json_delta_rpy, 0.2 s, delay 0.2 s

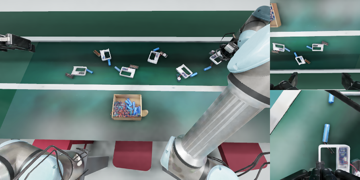R 632 -524 61, 0 0 -100, 80 60 0, 2. L 370 369 424, 47 0 -88, -1 100 0, 88. Camera 79 -25 766, 42 4 -91, 5 -100 -2

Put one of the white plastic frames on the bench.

{"right": {"position": {"x": -13.4, "y": -0.6, "z": 1.3}, "grip": 0.00}}
